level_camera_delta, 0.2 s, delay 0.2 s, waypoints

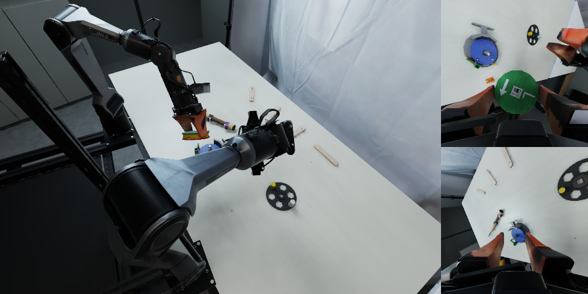R 90 492 388, -4 81 59, 6 59 -80, 38. L -71 484 434, 34 80 -49, 54 -59 -60, 82. Camera 688, 1 79 61, 100 -1 0

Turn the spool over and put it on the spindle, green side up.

R536550489478487485495 L506535515526510501459
